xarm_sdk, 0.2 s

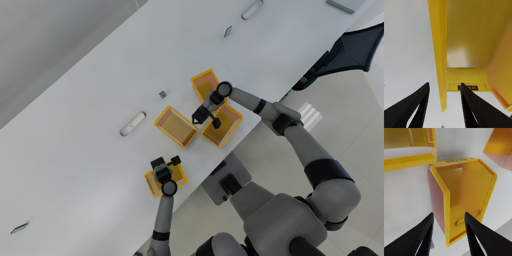R 475 -25 169, -3 52 -85, -24 83 51, 44. L 378 294 130, 4 26 -97, -98 17 1, 44. Camera 378 74 965, 9 -7 -99, -58 -81 0
right.set_servo_cartesian([474.6, -24.5, 169.3, 149.2, 6.0, -167.2])
right.set_gripper_position(415)
left.set_servo_cartesian([377.7, 294.3, 129.7, 179.7, 15.1, -100.0])
left.set_gripper_position(418)

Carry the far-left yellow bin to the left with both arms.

right.set_servo_cartesian([472.9, -22.8, 169.8, 151.3, 5.9, -166.6])
right.set_gripper_position(420)
left.set_servo_cartesian([379.1, 269.0, 182.7, 179.6, 14.9, -104.2])
left.set_gripper_position(428)
